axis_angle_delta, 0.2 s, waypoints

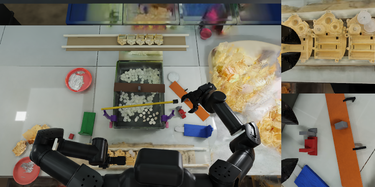R 453 -250 115, -12 23 -97, -87 -49 0, 72. L 108 267 38, 0 0 -100, -100 2 0, 17. Camera 74 59 1389, 35 0 -94, 0 -100 0

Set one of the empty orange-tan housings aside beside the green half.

right position: 0.0 0.0 0.0; rotation: -0.96 0.09 -0.26 0.1; gripper: 7.3
left position: 0.3 1.5 1.4; rotation: 0.32 -0.53 -0.78 0.2; gripper: 0.0
